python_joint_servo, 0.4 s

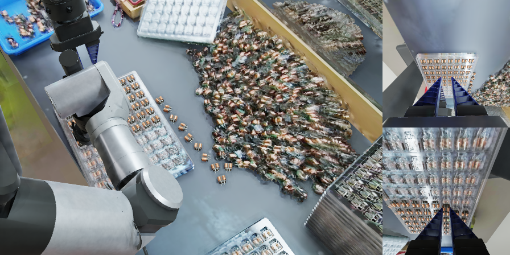R joints -49 -16 70 -101 -37 83 91, 232 76 46, 7 14 -99, -99 9 -6, 18. L joints -27 69 -33 -116 75 77 -38, 288 236 127, -2 -17 -98, 100 -10 0, 28. Camera 115 -467 914, 30 44 -85, 82 -57 0
right.servo_j([-0.859, -0.282, 1.214, -1.761, -0.641, 1.447, 1.589])
right.gripper.move(0.018)
left.servo_j([-0.476, 1.209, -0.573, -2.027, 1.316, 1.351, -0.667])
left.gripper.move(0.028)

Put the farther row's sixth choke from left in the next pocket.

right.servo_j([-0.860, -0.280, 1.218, -1.754, -0.640, 1.443, 1.589])
right.gripper.move(0.007)
left.gripper.move(0.027)
